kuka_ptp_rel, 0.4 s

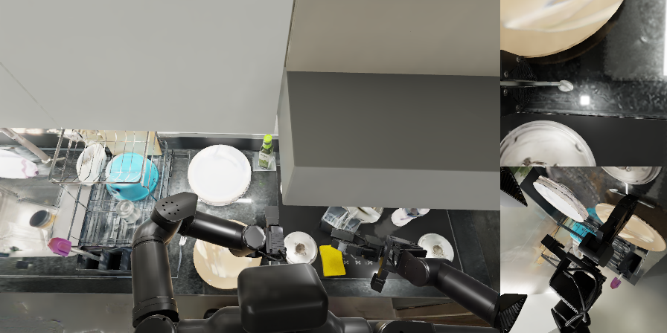R joints -97 -94 141 -113 80 0 -54, 294 -212 215, 31 95 -8, -52 24 82, 98. L joints 103 164 63 -108 155 -12 67, 272 -36 13, 0 0 -100, 1 -100 0, 6. Camera 36 54 1279, 43 -1 -90, -1 -100 1

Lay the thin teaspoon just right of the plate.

L: PTP_REL {A1 0.94, A2 -0.24, A3 0.80, A4 0.15, A5 -0.69, A6 0.23, A7 0.66}
L: GRIP(0.0)
